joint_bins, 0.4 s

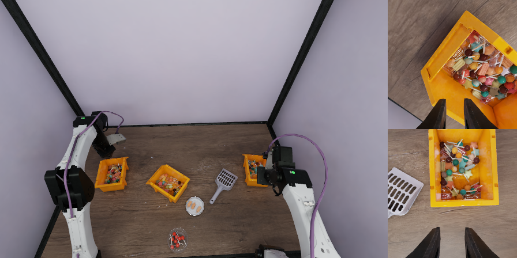R joints -10 68 61 -53 0 -1, 289 -352 177, 48 -8 -87, -16 -99 0, 22. L joints 3 131 130 -83 -3 51, 458 345 127, 8 6 -100, -72 -69 -10, 15. Camera -55 -30 873, 66 -5 -75, -5 -100 1

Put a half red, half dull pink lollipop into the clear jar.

128 128 128 128 128 128 62 130 134 105 146 130 130 44
